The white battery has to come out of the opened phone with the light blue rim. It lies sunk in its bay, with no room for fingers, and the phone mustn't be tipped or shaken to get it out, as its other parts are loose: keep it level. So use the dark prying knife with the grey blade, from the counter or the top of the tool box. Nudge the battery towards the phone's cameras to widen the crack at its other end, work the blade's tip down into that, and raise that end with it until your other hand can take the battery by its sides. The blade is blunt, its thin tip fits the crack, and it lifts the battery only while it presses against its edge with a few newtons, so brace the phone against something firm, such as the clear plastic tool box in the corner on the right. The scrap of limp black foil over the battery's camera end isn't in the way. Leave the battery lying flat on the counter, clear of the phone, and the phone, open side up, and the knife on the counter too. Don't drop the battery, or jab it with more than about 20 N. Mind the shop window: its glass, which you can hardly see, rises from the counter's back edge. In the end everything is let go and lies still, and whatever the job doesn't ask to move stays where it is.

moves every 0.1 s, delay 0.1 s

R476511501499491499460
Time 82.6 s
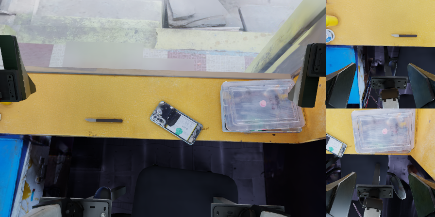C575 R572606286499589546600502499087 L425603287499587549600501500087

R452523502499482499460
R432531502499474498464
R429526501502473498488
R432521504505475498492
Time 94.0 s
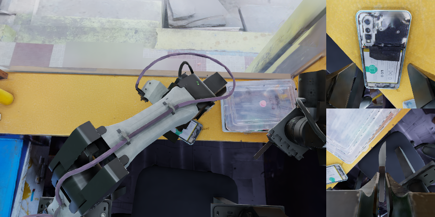C575 R568640269525594523569499427010 L507674285472595513552504586087

L504511502
L506512504
L507511505503501498500
L507510505503501498500
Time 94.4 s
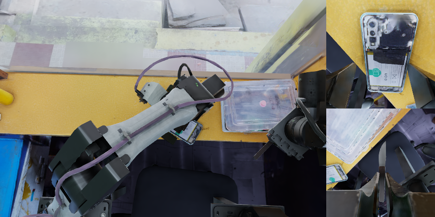C575 R568640269525594523569499427010 L506675284471595512551505586087

L507510505502501498500
L506510505502501498500
L507510505502501498500
L506510505
L504509503
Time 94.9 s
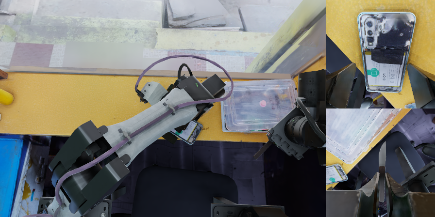C575 R568640269525594523569499427010 L507676285472595513552504586087

L504507503
L504502503
L503502503
L503502503
L504502503
L504502503
L503502503
L503502503
L504502503
L504502503
L504502503
L503503503502500499477
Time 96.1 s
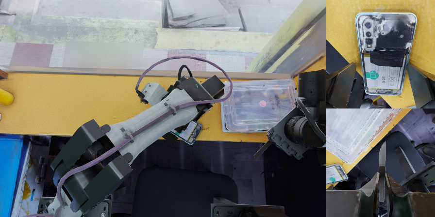C575 R568640269525594523569499428010 L507677285472595513552504586087

L503503502502500499477
L501503501501500500485
L500502499500501500489
L500502499500501500489
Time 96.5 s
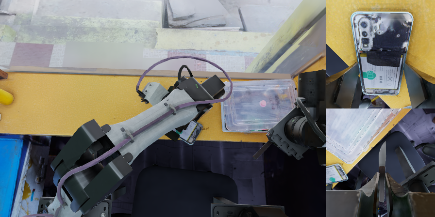C575 R568640269525594523569499428010 L507677286473595514552502586075

L500502499500500500489
L500495499
L500489499500501500490
L501485500500505500490
L502482500500509500490
L503481501500517500490
L505480502500524500490
L507481503501530499490
L509481503501533498490
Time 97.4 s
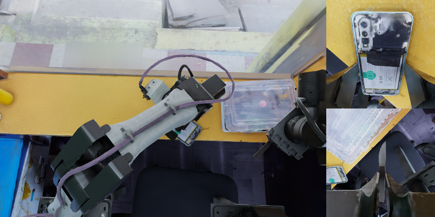C575 R568641269525594523569499428010 L507677286474595517565504576075

L511481503501535498490
L511482502501536497490
L511482501501537497490
L511482501501537497490
